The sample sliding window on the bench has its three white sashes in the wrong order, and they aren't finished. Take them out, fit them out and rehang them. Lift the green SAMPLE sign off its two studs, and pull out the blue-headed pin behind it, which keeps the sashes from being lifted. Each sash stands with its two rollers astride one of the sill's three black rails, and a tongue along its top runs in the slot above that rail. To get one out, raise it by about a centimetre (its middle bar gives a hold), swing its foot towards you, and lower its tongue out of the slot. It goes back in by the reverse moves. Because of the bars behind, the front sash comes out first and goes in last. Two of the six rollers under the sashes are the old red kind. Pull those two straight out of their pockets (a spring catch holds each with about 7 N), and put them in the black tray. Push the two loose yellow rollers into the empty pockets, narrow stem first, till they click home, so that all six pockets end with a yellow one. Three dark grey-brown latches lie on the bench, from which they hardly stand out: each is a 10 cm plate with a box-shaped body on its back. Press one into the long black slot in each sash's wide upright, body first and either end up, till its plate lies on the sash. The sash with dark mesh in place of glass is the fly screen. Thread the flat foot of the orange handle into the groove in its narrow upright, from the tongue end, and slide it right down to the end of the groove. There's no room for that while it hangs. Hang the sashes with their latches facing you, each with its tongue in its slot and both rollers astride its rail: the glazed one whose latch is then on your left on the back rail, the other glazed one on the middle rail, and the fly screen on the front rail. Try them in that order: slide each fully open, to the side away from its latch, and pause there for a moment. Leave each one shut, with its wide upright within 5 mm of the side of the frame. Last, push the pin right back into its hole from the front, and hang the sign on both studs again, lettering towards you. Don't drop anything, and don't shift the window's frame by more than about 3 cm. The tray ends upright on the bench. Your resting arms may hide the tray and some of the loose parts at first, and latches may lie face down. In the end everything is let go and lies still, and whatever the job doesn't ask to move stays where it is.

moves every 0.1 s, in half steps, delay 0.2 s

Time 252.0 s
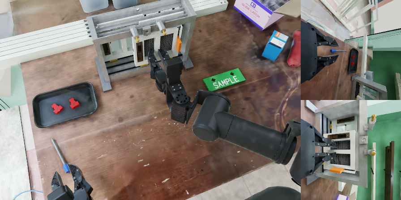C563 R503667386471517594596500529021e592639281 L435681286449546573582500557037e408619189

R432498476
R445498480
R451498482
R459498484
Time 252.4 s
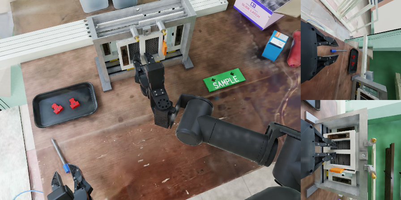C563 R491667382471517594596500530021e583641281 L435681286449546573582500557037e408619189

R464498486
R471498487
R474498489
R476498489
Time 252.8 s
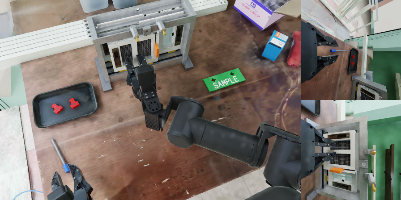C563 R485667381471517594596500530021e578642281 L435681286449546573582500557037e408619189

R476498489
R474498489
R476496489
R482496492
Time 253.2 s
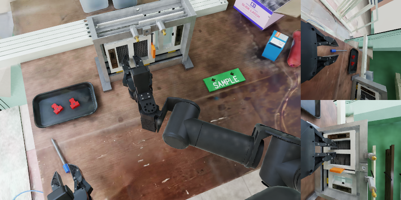C563 R483667380471517594596500530021e576642281 L435681286449546573582500557037e408619189

R489496495e499494508
R492498494e500494509
R494496495
R494498495
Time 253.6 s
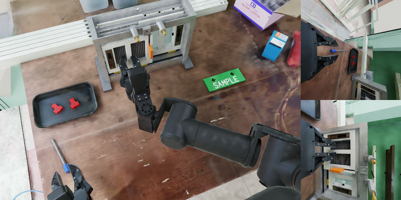C563 R481667379471517594595500530021e574641282 L435681286449546573582500557037e408619189

R493498497
R495498498
R495498498
R496498498
R496498498
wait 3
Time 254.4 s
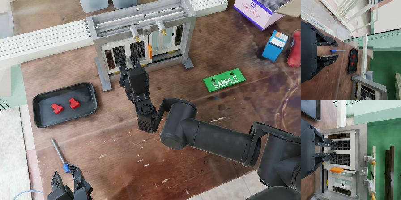C563 R480667379470517594595500530021e575641282 L435681286449546573582500557037e408620189

hold
R500500500500500500511 L494518508
R500500500500500500511 L491536516
R502502501500500500509 L486546518500502500500
R504502502 L485546519
R515498476499498497500 L486534511
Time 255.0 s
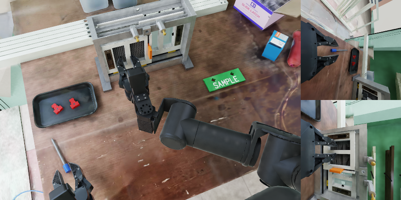C563 R480667379470517594595500530030e575641282 L434685289450546574583500556037e409621189

R527492449 L490520507
R534490434498496495500 L493514506e510510491
R521498457e541498496 L495508502e509508491
R539504480494488489540 L496504498500500500464
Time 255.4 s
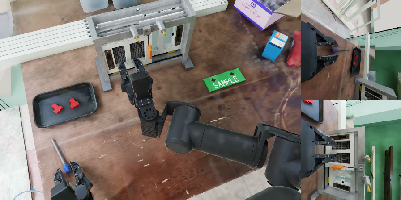C563 R483665372469518593595499531032e581641282 L432691291451546574583500555037e411624190

R560510488488480477540 L498500499500500500464
R578508502489476471538 L498500499500500500473
R572504510490476474520 L498500499499500502485
R574506516490476474509 L497500501499500502485
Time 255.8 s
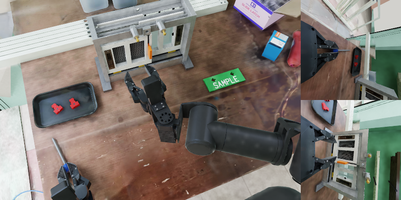C563 R491667366461528588590492542064e595637283 L432692291451546574583500555016e412625189

R570506514491476472500 L497500501500500500485
R565504516494480475500 L501470503
R555500514494484480500 L503440503503500499490
R550504511493484482500 L507422510504500495490
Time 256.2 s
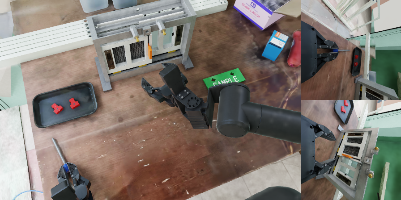C563 R503670367453543577578480559078e611625288 L432692291451547574583500555016e411624189

R552502512493482482500 L525436518508502486490
R558506513492482479500 L542444530514504478490e503502493
R548504510493486482500 L541462527511504481490e508510493
R550504511493486482500 L544468529510502478490
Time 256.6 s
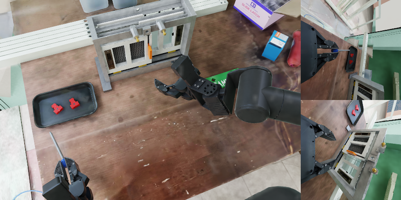C563 R513672368449555567566475571078e619616290 L435679293455547576583492555016e409620189

R555508509490480478500e521466503 L553468534512504473490
R549504513495486482500 L542474528512502479490
R548502515495488482500 L541474527512502479490
R555510509490482478500 L551470534514504473490
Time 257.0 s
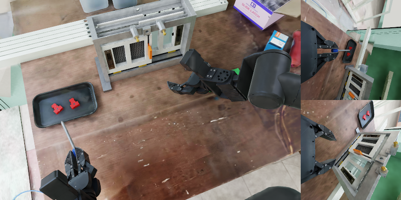C563 R522674369450566556553472580078e623609291 L444673299464547580582475552016e410623189

R551504514495488482500 L540472529512504479490
R551504514495488482500 L540472529512502479490
R554512507490480478500 L551468534514502473490
R551506514495488482500 L542474528512504479490
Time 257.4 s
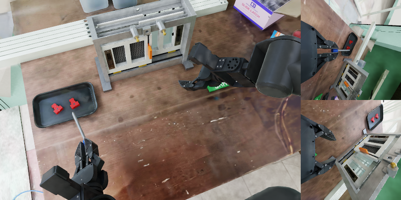C563 R530675370452574547539471587078e625604292 L452668304473546585578459547016e413626191

R549504513495488482500 L541474527512504479490
R556512507490480478500 L549468533514502473490e530532507
R549506513493488482500 L541474527512502479490e529530504
R549504513494488484500 L539478526512502479490
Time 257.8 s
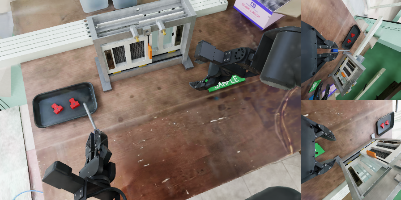C563 R539678370457583535523472593078e625600293 L461663310482542589570442541016e416630193

R553510508491480481500 L547474532513504475490
R548508510492486483500 L541476525509502480490
R548506510493488482500 L539474526510502478490
R553508508492482479500 L548468535514504473490
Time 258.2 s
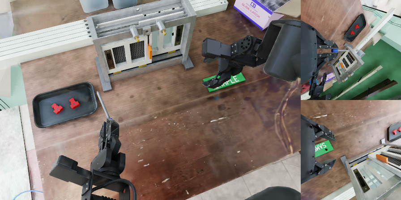C563 R548680371465590525508476597078e625597295 L470658316491536593561428534016e422636195

R542508508494486484500 L538476528511502481490
R542508508492486483500 L538476528512502479490
R550510507490480478500 L551470534514504473490
R542508510494486484500 L541474527511502481490
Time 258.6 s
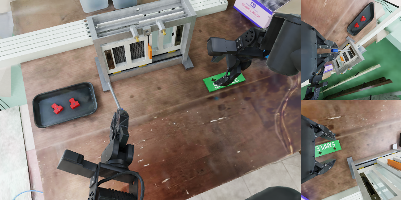C563 R558681372474595517495482598078e624595296 L478653321497530595549417527016e427641198

R542508508494486484500 L541474527512502479490e541526512
R552510506489480480500 L549470533514504473490e549528513
R542508508492486483500 L540478524509502480490
R543508511492486483500 L537478525509502480490
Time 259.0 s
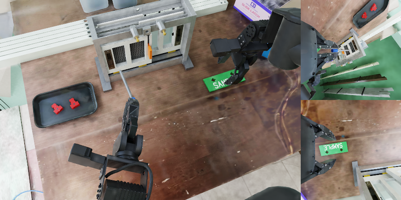C563 R566683373486599508480489597078e622594298 L487647327504521598535408518016e434645201

R551510508490480478500 L547470532512504473490
R544508509494486484500 L541476527510504478490
R517502506498496495500e495508502 L539474526511502481490
R505500502 L540474529512502479490
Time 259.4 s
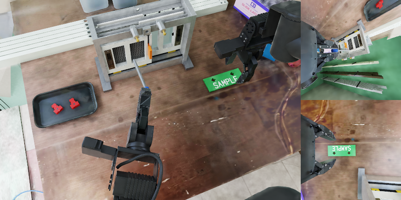C563 R576685374498600500467499594078e618594300 L496642333509513599520403511016e443649204

L541474527512502479490
L522484529507502485490
L510490531503502493490
L502488529504500495490
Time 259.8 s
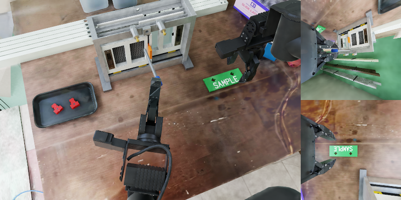C563 R577685374500600500466500594078e618595301 L503638338512504599506400504016e450652208

L505490524
L504494520502500496490
L503492519
L503492517503502497490
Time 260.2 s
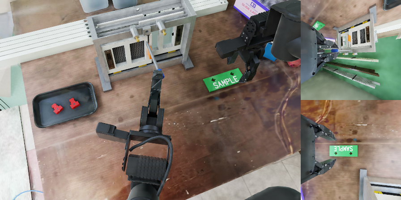C563 R577685374500600500466500594078e618595301 L504637343512502599503400502016e452652212

L503492517
L502496516502500496490
L502494510
L503496503e490494513
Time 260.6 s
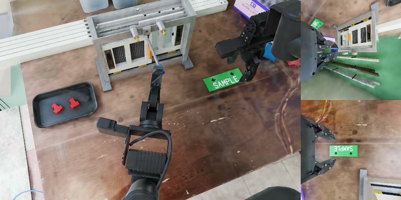C563 R577685374500600500466500594078e618595301 L504636346513501599501400501016e453652214

L501496503e488494512
L504496500
L504498500
L504500500
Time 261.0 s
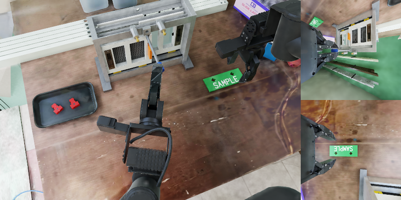C563 R577685374500600500466500594078e618595301 L504636347512500599499400500016e452651216

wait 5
L497500501
L497500503
L496502505500502500490
L495502506
L491502511
L493500515e487492518
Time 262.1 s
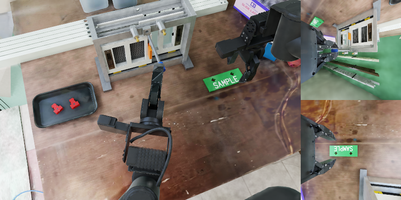C563 R577685374500600500466500594078e618595301 L505636348514500599500400500016e452651217

L493500516e487492520
L495498515
L497500512
L495500511
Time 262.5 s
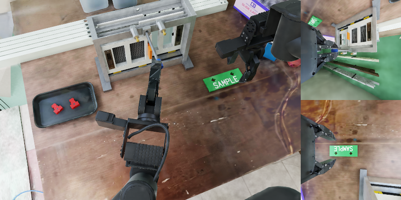C563 R577685374500600500466500594078e618595301 L503636350514500599500400500016e450650219

L493500515
L492500512
L492502507
L494502504e493496506
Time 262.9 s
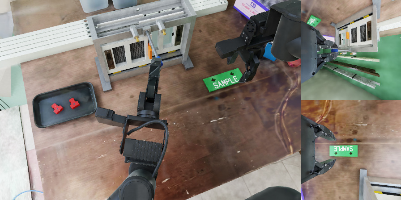C563 R577685374500600500466500594078e618595301 L503636352514500599500400500016e450649221

L495502502e493496506
L496502500
L496502500
L496502500
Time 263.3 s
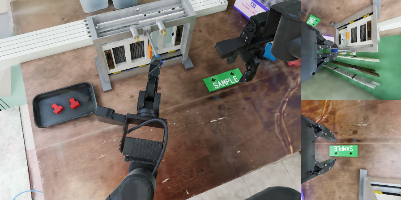C563 R577685374500600500466500594078e618595301 L503636353514500599500400500016e449649222

L496502500
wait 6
L493500525
L486500551
L480500565
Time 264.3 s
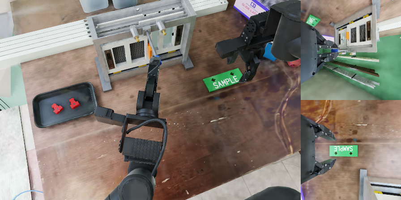C563 R577685374500600500466500594078e618595301 L502636354514500599500400500016e449649222

L480498564
L480498564
L481498566
L484500550
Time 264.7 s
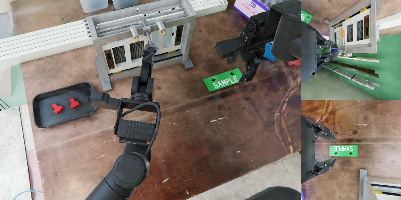C563 R577685374500600500466500594078e618595301 L499636364514500599500400500016e449646229

L490500533
L494500524e489484524
L491500525e487482525
L493500515
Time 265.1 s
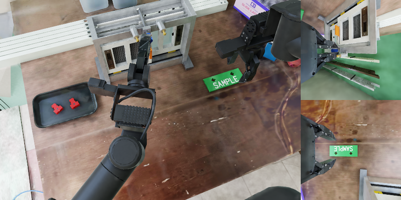C563 R577685374500600500466500594078e618595301 L496636374514500599499400500016e450644236

L495500506
L497500503
L497500503
L497500503500500500533
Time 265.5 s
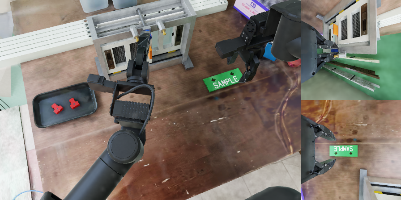C563 R577685374500600500466500594078e618595301 L496636376514500599499400500016e449642238

L497500503500500500533
L497500501502500501529
L497496501502500501512
hold
hold
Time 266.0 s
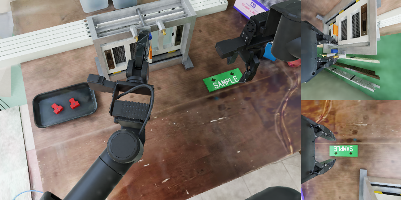C563 R577685374500600500466500594078e618595301 L496636376514500599499400500046e448642238

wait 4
L495498478
L493498457
L504508451
L514510469
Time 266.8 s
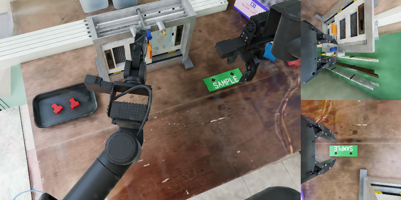C563 R577685374500600500466500594078e618595301 L493634374513499599500400499047e447642237

L516510474
L515508472
L515510472
L515510476
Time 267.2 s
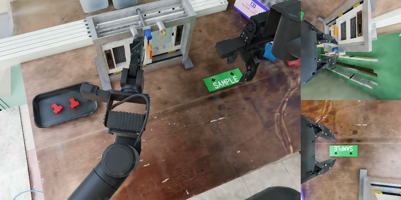C563 R577685374500600500466500594078e618595301 L492634368512499599500400499047e444643232

L514510478
L513510480e488498492
L515510481e490498493
L517506481
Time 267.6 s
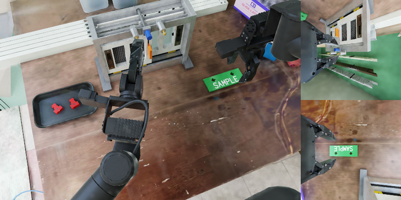C563 R577685374500600500466500594078e618595301 L491635365512499599500400499047e443644229

L517506486
L516510489
L516510494
L516508494
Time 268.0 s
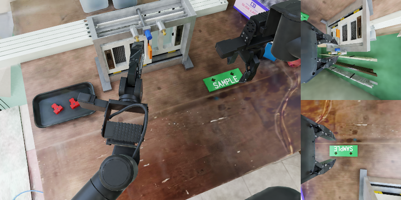C563 R577685374500600500466500594078e618595301 L491635362513499599500400499047e441644228

L518508495
L518508495
L512506497
L507502499
L504502500
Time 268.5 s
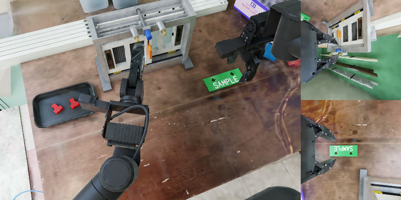C563 R577685374500600500466500594078e618595301 L492635362513500599500400500047e441644227

L504502500
hold
hold
hold
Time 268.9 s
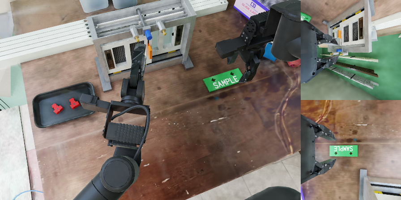C563 R577685374500600500466500594078e618595301 L493636362514500599500400500047e440644227

hold
R500524500 L479498478498504510500
R501548498 L460494456494510519500
R502558495 L446490450494510524500
R502542495 L448484450497510523500
R502524496 L449484449497512523500
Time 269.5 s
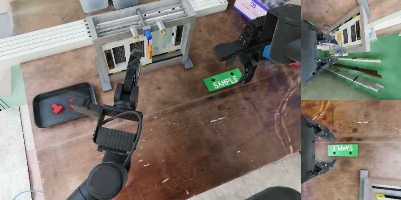C563 R577691375499600500466499594078e617597301 L489636356518505598508400503047e433641223

R500516500 L449486453495512522500
R501510498501500498460 L447484452497510523500
R499506497501500498460 L446482450496510524500e440444443
R499502497500500500460 L450486451495510522500e448442444
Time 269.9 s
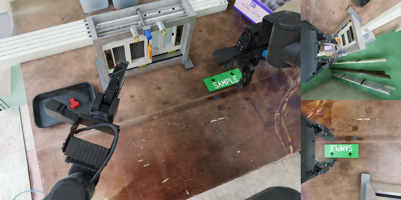C563 R577695375500600500466500594078e615599301 L481635347525511596522403506047e419633215

R503502499500500500460 L448486450495512522500
R503502499500500500460 L447488448496512524500
R503502499500500500460 L447484452496510524500
L472488474499506513500
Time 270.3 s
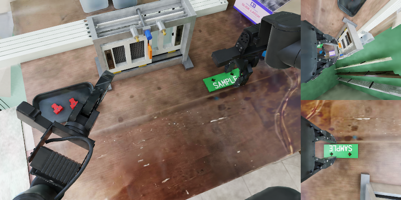C563 R577696374500600500466500594058e615599301 L470633335531521593539408507047e407619203

L490490493
R498472499
R496442498502500501490
R491418505
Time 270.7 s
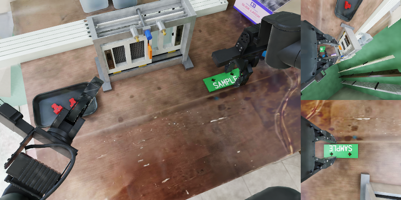C563 R577695374500600500466500594058e615598301 L465632331533524591546412507047e402610198

R492444507
R473454501515498505490
R456452491524498506490
R449448486523496508490
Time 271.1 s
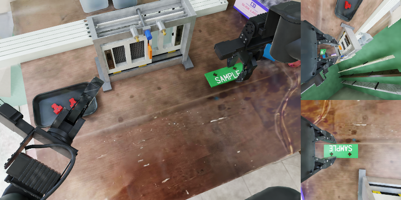C563 R576685374499600503466497594058e619594300 L465632331533524591546412507047e402610198

R445452486525496509490
R443454485528498510490
R448462483525496509490
R448462483525496509490
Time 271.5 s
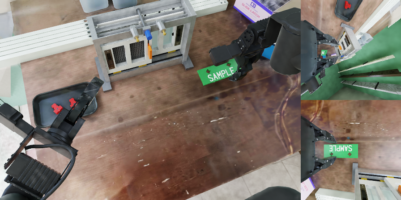C563 R567677372495598518466482592058e625592296 L465631331533524591546412507047e402610198

R445456486527498508490
R447460485523498508490
R446462484525498509490e502514495
R445458486528498510490e500520496
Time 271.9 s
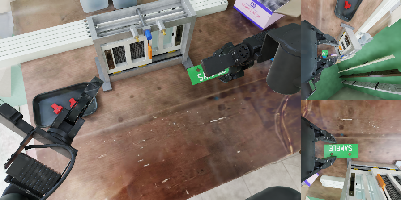C563 R555669369488592537466461585058e628592293 L465631331533524591546412507047e402610198

R445466480522496510490
R445466482523496508490
R440458486529498509490
R446472483520496509490
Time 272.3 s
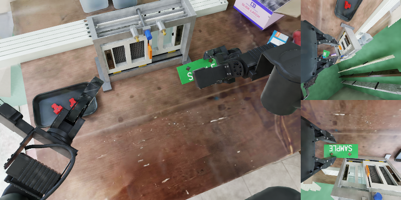C563 R546661367483583553468444576058e628595293 L465631331533524591546412507047e402610198

R446474483522496510490
R443464490532500512490
R451480482520496509490
R453484483518498508490
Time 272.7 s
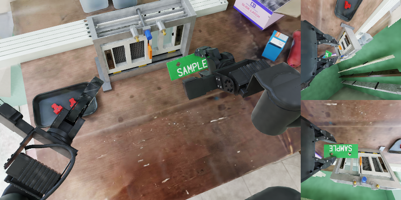C563 R536654365477569569472428563058e624599295 L465631331533524591546412507047e402610198

R448468494530500511490
R431472487534498513490
R442480492534500513490
R447486501535500515490e456576485
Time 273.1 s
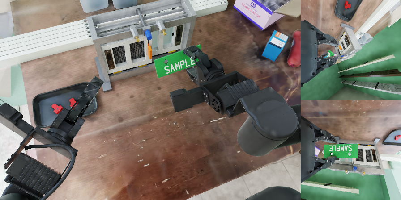C563 R526648364472552581478415547058e617606297 L465631331533524591546412507047e402610198

R455494504532502517490e463582470
R478508501516502509490
R479504504514502508490
R477486512524504511490
